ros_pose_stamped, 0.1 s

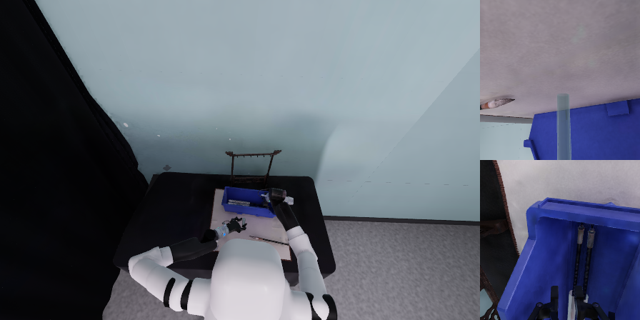R 598 -85 92, 36 19 -92, -93 5 -36, 18. L 428 42 104, 61 -64 -47, 73 69 0, 36. Camera -97 33 1262, 66 4 -75, 9 -100 2
right_pose: {position: {x: 0.5983, y: -0.0851, z: 0.0923}, orientation: {x: -0.687, y: 0.697, z: -0.061, w: 0.197}}
right_gripper: {position: 0.0182}
left_pose: {position: {x: 0.4283, y: 0.0419, z: 0.1041}, orientation: {x: 0.340, y: 0.786, z: -0.204, w: 0.474}}
left_gripper: {position: 0.0359}

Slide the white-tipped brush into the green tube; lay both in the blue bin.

right_pose: {position: {x: 0.6004, y: -0.0874, z: 0.1414}, orientation: {x: -0.674, y: 0.664, z: -0.155, w: 0.284}}
right_gripper: {position: 0.0189}
left_pose: {position: {x: 0.4362, y: 0.0348, z: 0.1025}, orientation: {x: 0.340, y: 0.786, z: -0.203, w: 0.474}}
left_gripper: {position: 0.0367}
